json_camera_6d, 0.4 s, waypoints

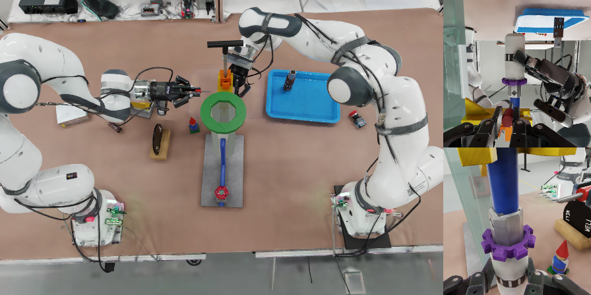R 19 -189 1099, -38 91 15, -90 -40 18, 40. L -93 -213 1031, 100 2 -4, 3 -93 37, 14. Camera 1120, -2 -37 -93
{"right": {"position": [0.019, -0.189, 1.099], "rotation": [-0.223, 0.066, -0.973, -0.898, -0.401, 0.179], "gripper": 0.040}, "left": {"position": [-0.093, -0.213, 1.031], "rotation": [0.025, 0.374, 0.927, 0.032, -0.927, 0.373], "gripper": 0.014}}

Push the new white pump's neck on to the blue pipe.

{"right": {"position": [0.019, -0.189, 1.099], "rotation": [-0.223, 0.062, -0.973, -0.893, -0.414, 0.179], "gripper": 0.000}, "left": {"position": [-0.065, -0.213, 1.032], "rotation": [0.027, 0.375, 0.927, 0.017, -0.927, 0.375], "gripper": 0.000}}
